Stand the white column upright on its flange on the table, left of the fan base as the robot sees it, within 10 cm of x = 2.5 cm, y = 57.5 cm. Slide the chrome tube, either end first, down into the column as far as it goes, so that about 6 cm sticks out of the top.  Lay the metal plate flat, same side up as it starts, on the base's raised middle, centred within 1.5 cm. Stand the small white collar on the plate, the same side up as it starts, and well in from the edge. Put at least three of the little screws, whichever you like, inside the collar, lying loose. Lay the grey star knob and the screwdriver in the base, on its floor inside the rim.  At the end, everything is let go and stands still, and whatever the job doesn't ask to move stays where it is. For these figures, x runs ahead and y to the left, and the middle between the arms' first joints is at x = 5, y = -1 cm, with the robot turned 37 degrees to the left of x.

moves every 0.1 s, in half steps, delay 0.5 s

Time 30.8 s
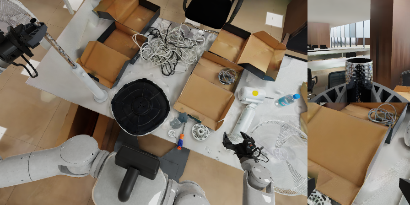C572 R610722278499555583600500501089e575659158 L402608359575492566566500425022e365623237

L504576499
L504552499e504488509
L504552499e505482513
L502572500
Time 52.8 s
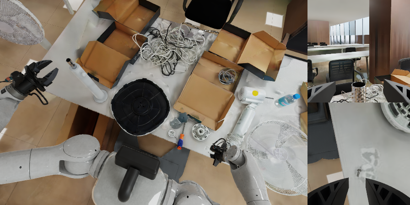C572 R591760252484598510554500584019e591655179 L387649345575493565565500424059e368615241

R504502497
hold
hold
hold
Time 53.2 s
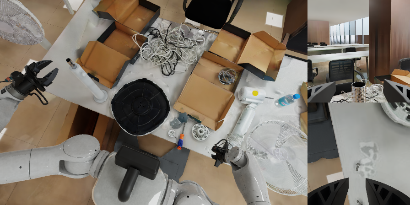C572 R593760251484598511555500583019e591655178 L387649345575493565565500424059e368615241

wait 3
R492518503
R485536509
R483544507
R489540506
R491532504
R492524503
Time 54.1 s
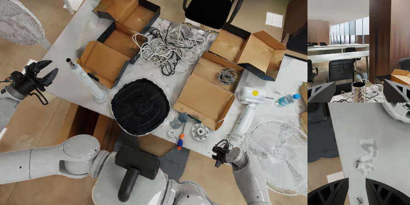C572 R593761251484598511555499583019e592654180 L387649345575493565565500424059e368615241

R494520503
R496514501
R498512500
R498512500
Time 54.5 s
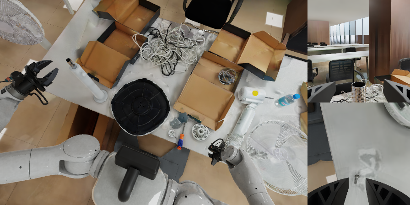C572 R590769253484598511555500583019e595653187 L387649345575493565565500424059e368615241

R500512500
R500512500
R500512500
R500510500
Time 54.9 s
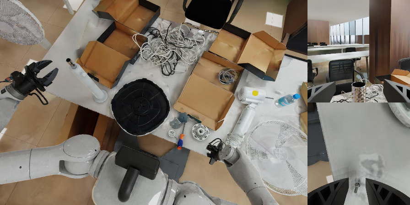C572 R589773253484598511555500583019e596652192 L387649345575493565565500424059e368615241

R500504498500502498486
R500500500500502498486
R498500500500500500494
hold
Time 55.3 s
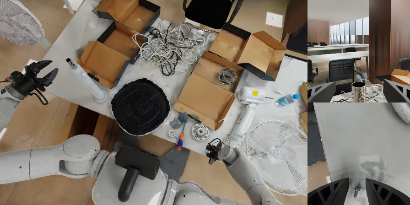C572 R589775253484598511555500583019e597652194 L387649345575493565565500424059e368615241

hold
hold
R500500500500500500506
hold
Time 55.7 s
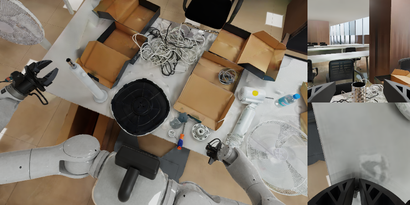C572 R589776253485598510556500583005e597652193 L387649345575493565565500424059e368615241

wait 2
R492454503
R485408507
R453406533504498501500
R427424546504496501500
R422458541502492502500
R427486536502492502500
R432498531500490500500
R449500520498492500500
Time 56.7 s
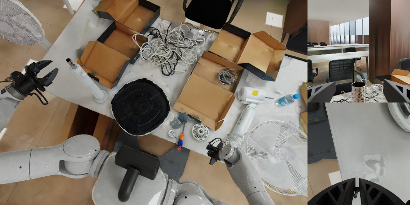C572 R585763254485598509555501583005e595652187 L387649345575493565565500424059e368615241

R451500519500492500500
R442500527500494500500
R431498531500492500500
R449498522500492500500
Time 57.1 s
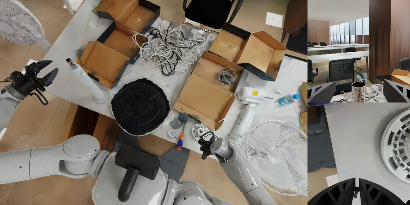C572 R571757263484598510552500586005e596651192 L387649345575493565565500424059e368615241

R449500520500492500500
R442500527500492500500
R431498531500490500500
R451498523500494500500
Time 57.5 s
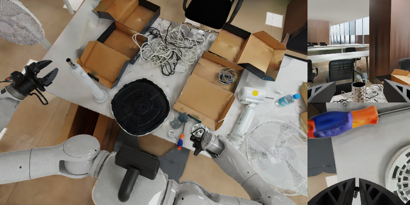C572 R559757268484598509549500587005e599649205 L387649345575493565565500424059e368615241

R449498522500492502500
R440500529500494500500
R433500533500492500500
R451500523500494500500e483496560
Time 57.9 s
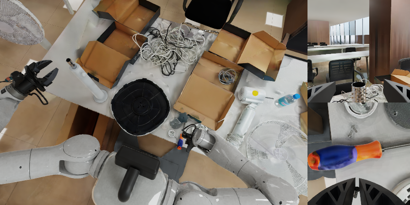C572 R548758273484598508545500589005e598649217 L387649345575493565565500424059e368615241

R463516519500496500500e480500557
R469530518
R468532514500496500500
R474526513
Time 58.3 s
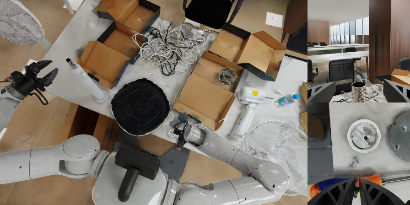C572 R537757278483598507541501591005e596650230 L387649345575493565565500424059e368615241

R480520512
R487512506e485494529
R492512503e486488525
R501514504
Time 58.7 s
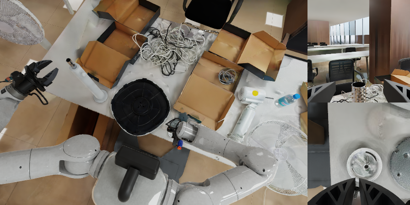C572 R530762281483598507539500592005e592652240 L387649345575493565565500424059e368615241

R500514502
R498514500
R498512500
R498512500e491494516
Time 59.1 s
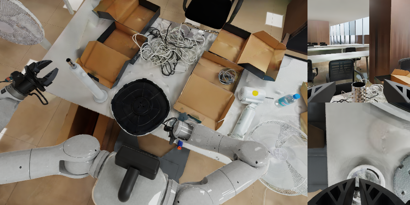C572 R527765283483598507538500592005e590654245 L387649345575493565565500424059e368615241

R500512502e491492516
R502508502
hold
hold
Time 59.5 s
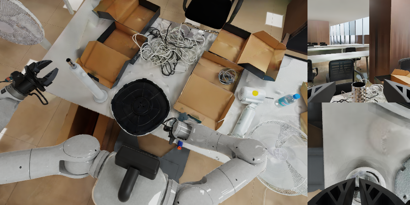C572 R526768283483598506538501592005e588654247 L387649345575493565565500424059e368615241

hold
hold
R500500500500500500514
R500500500500498500508
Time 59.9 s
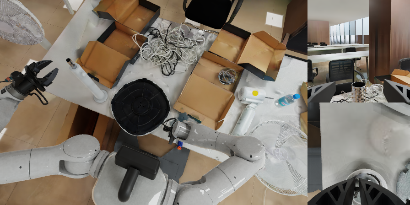C572 R526770283483598507538500592005e587654249 L387649345575493565565500424059e368615241

hold
hold
hold
hold
hold
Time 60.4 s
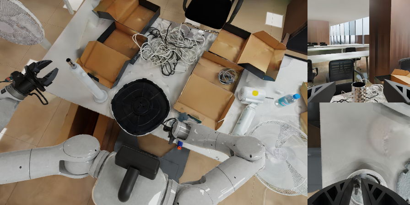C572 R526770283483598507538500593015e587654249 L387649345575493565565500424059e368615241

R500472500
R500444500
R501436508504516499540
R505442515508530497540
R507464517508536497540e509494484
R505484517508536497536e502498498
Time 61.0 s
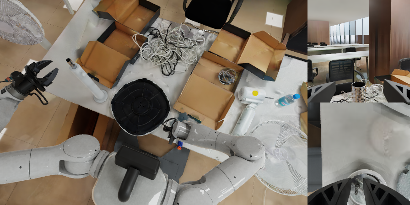C572 R527768283483598506537500593013e588653248 L387649345575493565565500424059e368615241

R509494517509534494523
R507496515507536495509
R506496513508536497500e494502511
R507496517508536497500e491494518
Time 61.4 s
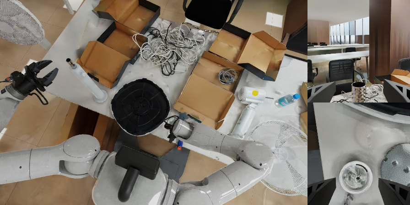C572 R528757286487598513554496584058e591651244 L387649345575493565565500424059e368615241

R509496515507534493500
R507496517507536495500
R507496517508536497500
R509496517507536495500
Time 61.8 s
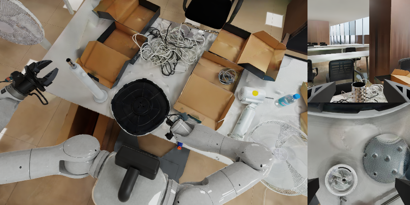C572 R530756290496598522575489565081e590652244 L387649345575493565565500424059e368615241

R507496517507536495500
R505496517507534495500
R507496517507536495500
R507496517507536495500
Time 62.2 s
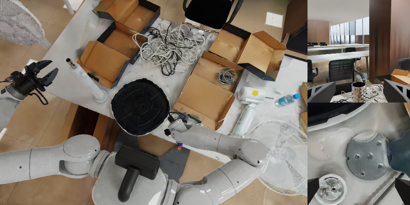C572 R533755294507596527589482542081e588653247 L387649345575493565565500424059e368615241

R508496519507536495500
R508496519507536495500
R509496517507536495500e475492531
R509498517507536495500e472484536
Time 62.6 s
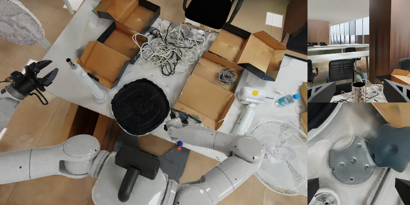C572 R535754297519594529596476515081e586656251 L387649345575493565565500424059e368615241

R512496518507532493500
R508496513507526495500
R504498509506522497500
R501500504502512500500e480470524
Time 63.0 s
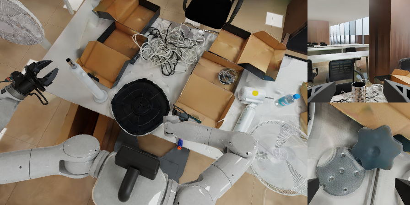C572 R537753301530592527595473486081e582658256 L387649345575493565565500424059e368615241

R501498506502512500500e476460527
R510494510503516495500
R508498509503518495500
R503498508504518497500e477482520
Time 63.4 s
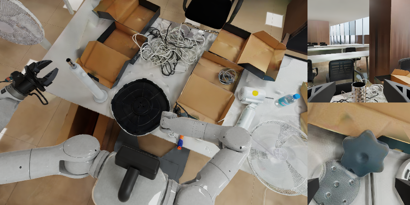C572 R540752304539589525589471465081e578656261 L387649345575493565565500424059e368615241

R500500502502510500500e481478518
R503498504
hold
hold
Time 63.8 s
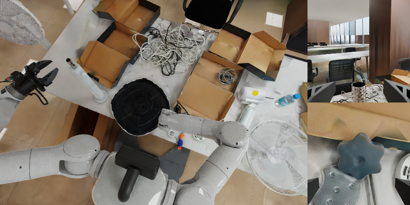C572 R541752305543588522584470455081e574653265 L387649345575493565565500424059e368615241

hold
hold
R512520508
R523538516
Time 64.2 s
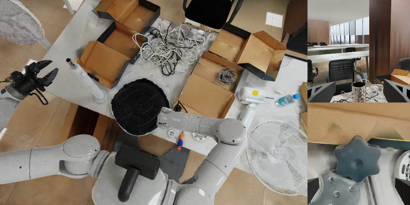C572 R541752306544587521582471451081e572651266 L387649345575493565565500424059e368615241

R531548515
R529546513e487506508
R526540509e486502511
R522528510
R513520506
R509518504
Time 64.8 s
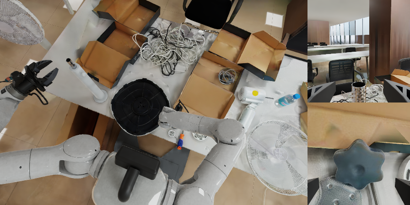C572 R544758308543588521582471451081e572653267 L387649345575493565565500424059e368615241

R509518504
R508516501
R506514501
R504512501
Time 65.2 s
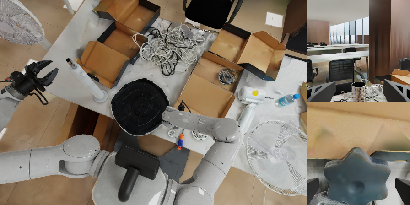C572 R548764310544587521582471451081e570654268 L387649345575493565565500424059e368615241

R504510501
R504510501
R504512501
R502508500
